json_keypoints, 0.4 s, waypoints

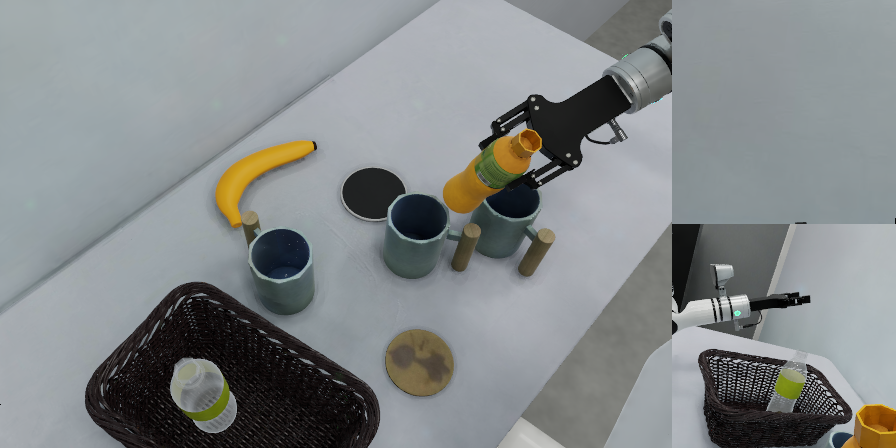R 281 -187 240, 40 85 -35, 89 -27 36, 46. L 438 381 243, 92 7 38, 1 -99 15, 62. Camera 174 225 709, 35 -41 -84, -77 -64 0
{"right": {"points": [233.9, -288.9, 282.0, 251.8, -178.1, 228.1, 311.0, -195.9, 251.9]}, "left": {"points": [327.6, 372.0, 197.2, 439.0, 340.1, 248.9, 437.8, 421.1, 236.4]}}

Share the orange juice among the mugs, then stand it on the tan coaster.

{"right": {"points": [223.0, -236.4, 280.5, 254.0, -130.6, 232.1, 273.5, -136.1, 236.8]}}
